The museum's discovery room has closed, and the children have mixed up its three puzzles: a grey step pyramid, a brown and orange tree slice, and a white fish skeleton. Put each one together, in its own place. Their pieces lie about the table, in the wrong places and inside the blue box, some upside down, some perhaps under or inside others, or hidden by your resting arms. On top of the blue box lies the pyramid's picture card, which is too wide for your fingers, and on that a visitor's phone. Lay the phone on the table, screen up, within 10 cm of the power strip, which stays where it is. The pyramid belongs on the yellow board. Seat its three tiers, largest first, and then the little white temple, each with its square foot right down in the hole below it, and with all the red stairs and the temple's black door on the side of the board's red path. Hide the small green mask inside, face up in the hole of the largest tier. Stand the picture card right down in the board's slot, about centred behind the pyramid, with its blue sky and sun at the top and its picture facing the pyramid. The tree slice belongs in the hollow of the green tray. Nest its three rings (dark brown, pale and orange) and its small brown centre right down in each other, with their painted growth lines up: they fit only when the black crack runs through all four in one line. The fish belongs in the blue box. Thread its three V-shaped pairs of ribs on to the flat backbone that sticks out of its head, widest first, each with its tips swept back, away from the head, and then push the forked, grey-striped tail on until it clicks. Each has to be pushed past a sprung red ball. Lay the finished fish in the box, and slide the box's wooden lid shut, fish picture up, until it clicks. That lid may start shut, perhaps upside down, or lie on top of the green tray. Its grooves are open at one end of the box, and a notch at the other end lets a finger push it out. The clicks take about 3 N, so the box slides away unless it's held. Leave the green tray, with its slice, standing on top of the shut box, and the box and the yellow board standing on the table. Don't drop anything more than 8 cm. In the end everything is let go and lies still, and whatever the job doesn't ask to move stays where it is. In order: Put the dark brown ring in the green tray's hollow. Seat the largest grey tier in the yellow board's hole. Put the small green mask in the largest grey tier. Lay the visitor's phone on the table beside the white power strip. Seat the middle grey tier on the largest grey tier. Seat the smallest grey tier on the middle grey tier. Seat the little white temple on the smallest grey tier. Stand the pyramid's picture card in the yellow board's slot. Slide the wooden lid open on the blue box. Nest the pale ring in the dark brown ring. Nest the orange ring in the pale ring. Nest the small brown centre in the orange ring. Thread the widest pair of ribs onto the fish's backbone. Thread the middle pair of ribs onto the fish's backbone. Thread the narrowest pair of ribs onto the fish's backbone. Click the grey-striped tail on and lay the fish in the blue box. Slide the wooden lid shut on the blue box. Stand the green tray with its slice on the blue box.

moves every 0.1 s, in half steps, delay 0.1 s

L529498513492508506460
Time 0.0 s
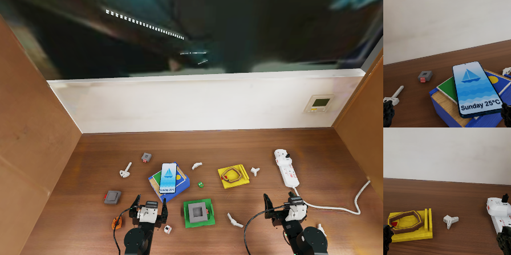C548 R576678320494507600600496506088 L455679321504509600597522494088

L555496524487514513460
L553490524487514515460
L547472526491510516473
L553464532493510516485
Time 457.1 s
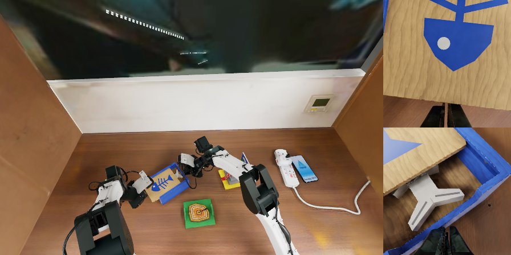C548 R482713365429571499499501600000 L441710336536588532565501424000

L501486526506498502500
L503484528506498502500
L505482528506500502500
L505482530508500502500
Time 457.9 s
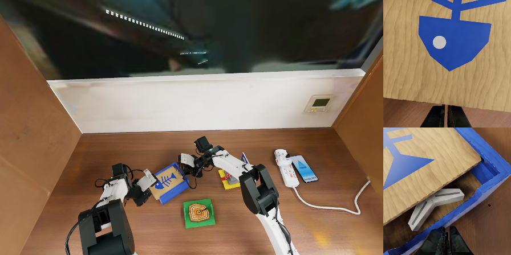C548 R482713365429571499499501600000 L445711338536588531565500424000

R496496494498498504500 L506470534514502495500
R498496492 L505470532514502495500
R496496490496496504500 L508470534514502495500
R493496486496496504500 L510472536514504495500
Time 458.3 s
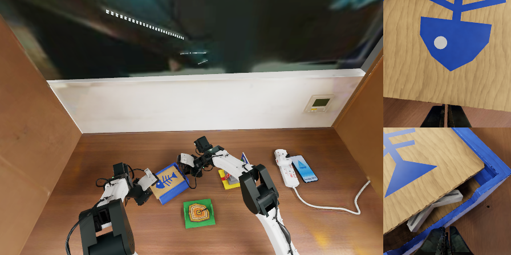C548 R482713365429571499499500600000 L446711339537587532565500424000

R491496484494494506500 L512472536514504495500
R489496480494494506500 L514472537516504493500
R487496479494494506500 L518470537516504491500
R485496477492492508500 L520470535516506491500
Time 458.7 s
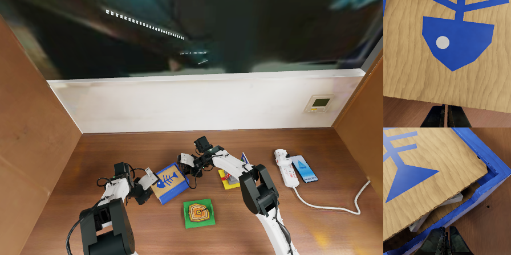C548 R482713365429571499499500600000 L447711341537587533564501424000

R483496473492492508500 L519472531516506489500
R481496471492490508500 L519474529514506489500
R479496469490490508500 L523480527514506489500
R479496469490490508500 L525484523512506489500
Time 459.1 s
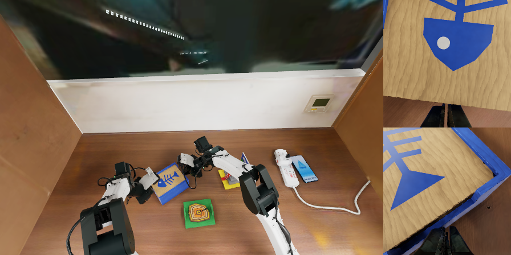C548 R481713365429570499499500600000 L447711341538586533564501423000

R476496467490490508500 L527488519510506490500
R476496465490488510500 L531490513507508488500
R476498465490490508500 L531490513509508488500
R474498467492490506500 L531488515509508488500
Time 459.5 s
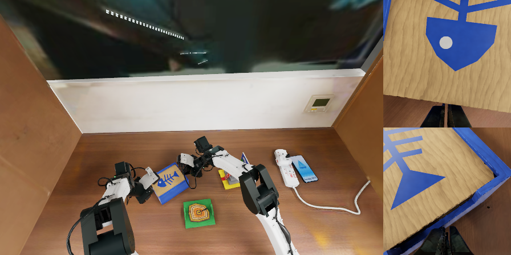C548 R481713365429570499499500600000 L447711342537586534565502424000

R476498467492490506500 L531488513507508488500
R476498467492490506500 L531486513507508488500
R474498467492490506500 L531486513507508488500
R476498467492490506500 L531486513507508488500
R476498467492490506500 L531488513507508488500
R476498467492490506500 L531488513507508488500
R476498467492490506500 L531486513507508488500
R476498467492490506500 L531486513507508488500
R494492492500494502500 L510486504506504496500
R511488518506500500500 L488486495504500504500
R522484533510504498500 L473486489504498510500
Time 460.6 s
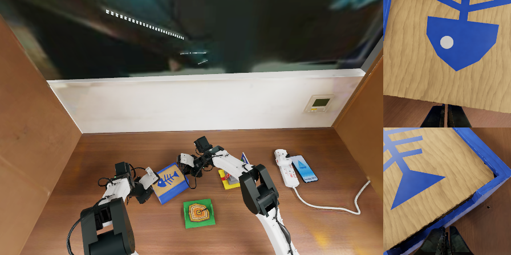C548 R481713365429571499499500600000 L447711342537586534565503424000

R524482533508502500500 L470472497508500508500
R528478535508500502500 L466458510514502505500
R534442541510502504500 L462432508516502505500
R538406542512502505500 L462406504518502505500
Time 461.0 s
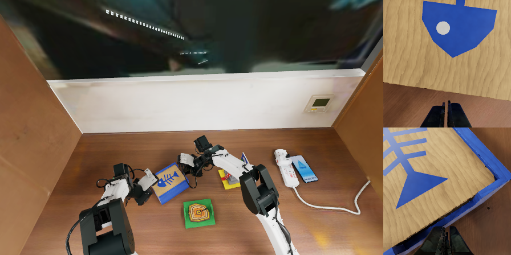C548 R482711364430571498496499600000 L445711339536587532565501424000

R558416533508504506540 L488402495512488505517
R571436521508506504540 L513414483506474508517
R579452512506506502533 L535430478504460506511
R580472500500506498511 L551448474500452504500
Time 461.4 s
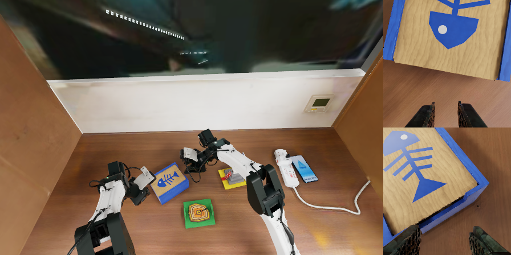C548 R486700365428569499496497600042 L445701336532588535569504428017

R570484503500506496505 L555468467496446500500
R564486505500506496500 L555478467496442498500
R546498506498504498500 L552486466496440498500
R532510503496504498500 L553488468496438498500
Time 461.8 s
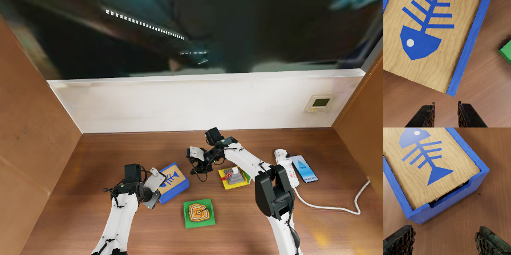C548 R492697363428570499496498600050 L456697331525589538580503440017

R528516507496506498500 L550494466494436500500
R528514509496506496500 L546500462492434500500
R525506515500506498500 L519500477496446500500
R525502517500506498500 L517508479494446502500
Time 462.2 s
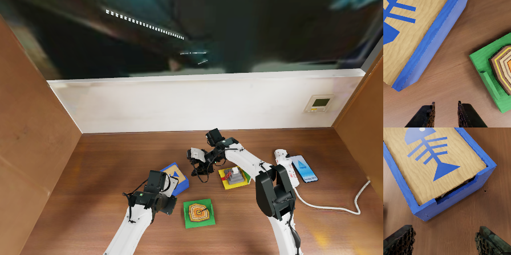C548 R494698361429570497495500600050 L470697323516591538592500461017

R525502517500506498500 L529516479494446506500
R525502517500506498500 L547522476496444504500
R523502515500506498500 L541526484498440502500
R519502513 L522516495502448502500
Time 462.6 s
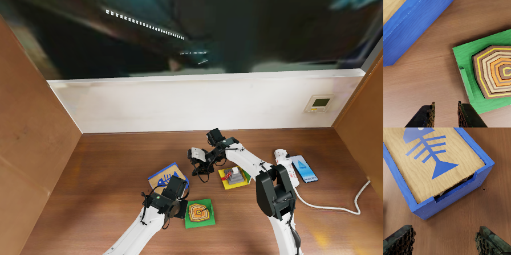C548 R495698362429570497496500600050 L479701318507594535598501480017

R510502508 L510516502504452502500
R504502502 L506516508506460502500
L506518508506466500500
L504518506506470502500
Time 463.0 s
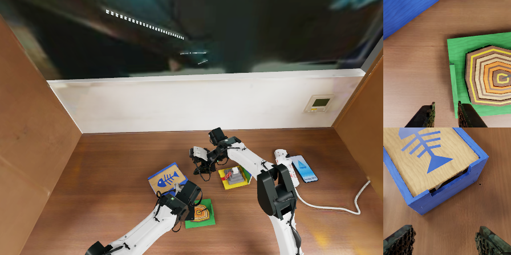C548 R496698363429570498498501600050 L483706316499594533600502499017

L500514504504476502500
L498512506504482502500
L496510508504488500500
L496510508504494500500
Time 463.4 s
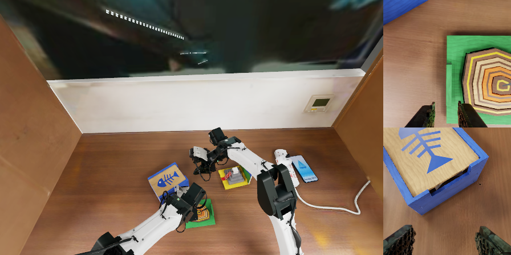C548 R497698363429570498498500600050 L485709316496595532600501509017

L496512506
L496512504502498500500
L496506504
L496500504
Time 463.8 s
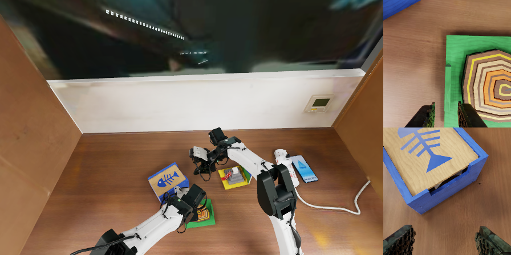C548 R497698363429570498498500600050 L485711316496595532599501510017

L498498506
L498498506
L498498506
L496496504
L496496504
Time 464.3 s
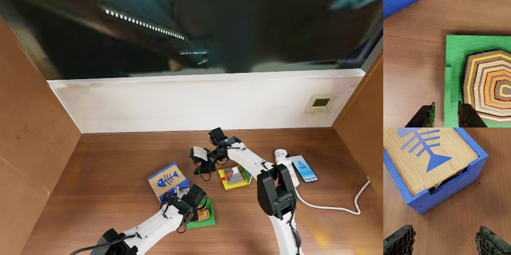C548 R497698363429570498498500600050 L485712316496594533599501510017

L496496504
L498496504
L498496502
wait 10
L500514502
L498526502
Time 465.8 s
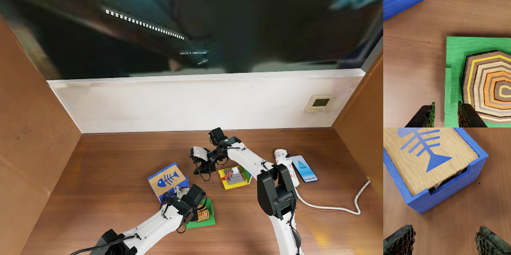C548 R497698363429570498498500600050 L485711316496594534599500511017

L496526500
L494530498
L494530500
L494532500494500504500
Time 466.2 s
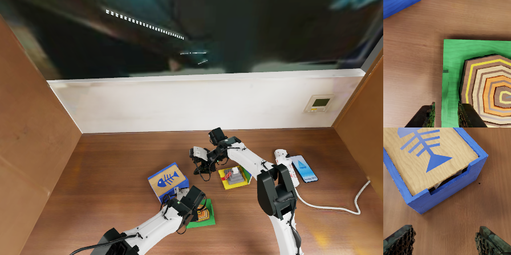C548 R497698363429570498498500600050 L485713317498593536599498511017

L494530498494500504500
L494524498494502504500
L494524496494502502500
L496524498494502502500
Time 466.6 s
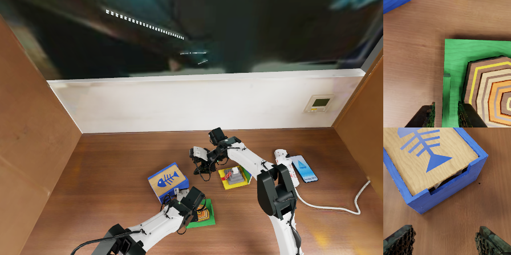C548 R497698363429570498498500600050 L485717317497593535599499512017

L496524496494502502500
L496520496494502504500
L496516496494502504500
L498514496494502502500
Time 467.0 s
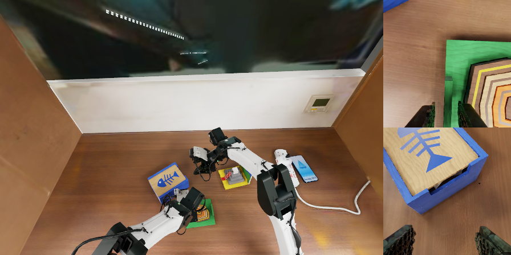C548 R497698363429570498498500600050 L485718318497593535599499512017

L498512498494502502500
L498512498496502502500
L498512496496502502500
L500510496
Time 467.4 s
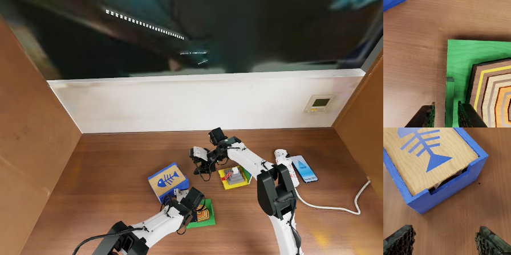C548 R497698363429570498498500600050 L484719318496594535599499512017

L500506496
L500504498
hold
hold
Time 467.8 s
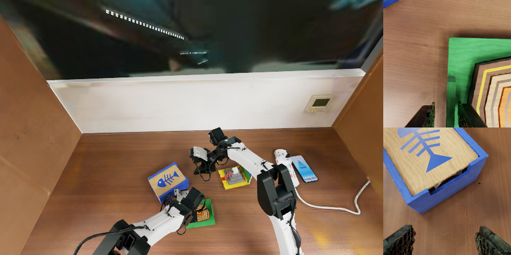C548 R497698363429570498498500600050 L484720317496594534599500511017

L502502498498500500483
L502500500498500500483
hold
L502500500500500500495
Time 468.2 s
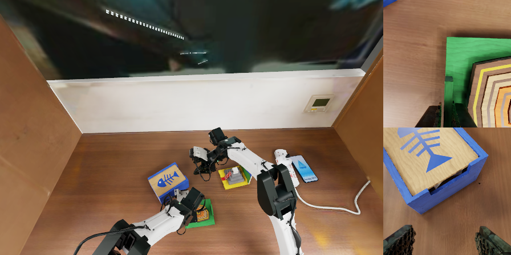C548 R497698363429570498498500600050 L484720317496594534599500511006

L502500500500500500495
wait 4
L506484508504500498495
L513468517508500494495
L513454515508500494495
L513438515508500494495
L517426515510500492495
L523420521511502487495
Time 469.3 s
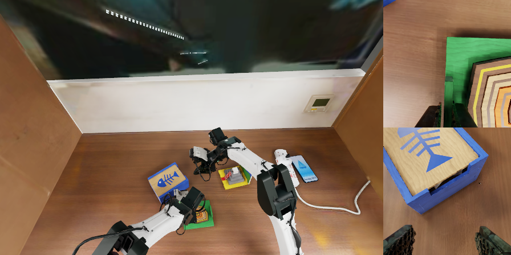C548 R497698363429570498498500600050 L483718315494595531599503511006

L519396531515516487495
L514376535515532487495
L500366552518544489495
L495368564518552491495
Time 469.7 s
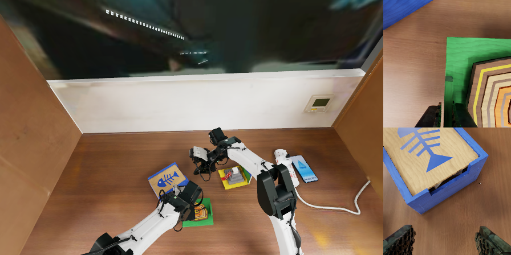C548 R497698363429570498498500600050 L482707317497595531600502504006

L485394575514556495495
L482416579508560498495
L491442560506550498495
L491452558506550498495
